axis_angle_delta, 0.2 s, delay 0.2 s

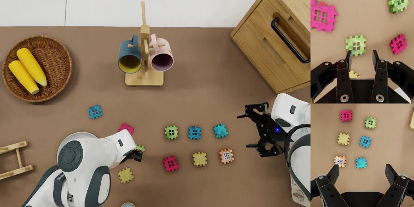R 497 -272 243, -5 37 -93, 97 24 4, 87. L 430 79 82, -4 -34 -94, -25 -90 34, 42. Camera 487 4 911, 15 -1 -99, -2 -100 1

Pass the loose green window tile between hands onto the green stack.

right position: 0.0 0.0 0.0; gripper: 8.7
left position: 0.0 -0.5 -1.5; rotation: 1.00 -0.07 0.01 5.9; gripper: 8.2
